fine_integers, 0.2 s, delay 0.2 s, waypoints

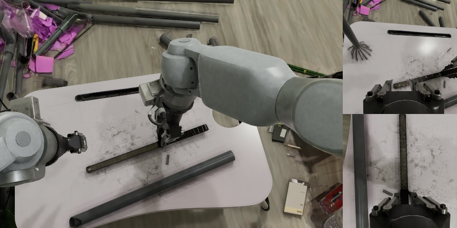R 591 18 23, -4 19 -98, 98 21 0, 18. L 556 203 136, 38 -18 -91, -2 -98 18, 36. Camera 138 68 981, 48 -8 -87, -16 -99 0
59086,1777,2335,-18767,-23256,-1820,1795,55565,20329,13591,29003,184,5754,3587

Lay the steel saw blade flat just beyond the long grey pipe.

58916,3223,2135,-18231,-23399,-1916,299,55619,20303,13618,29047,139,5834,3712
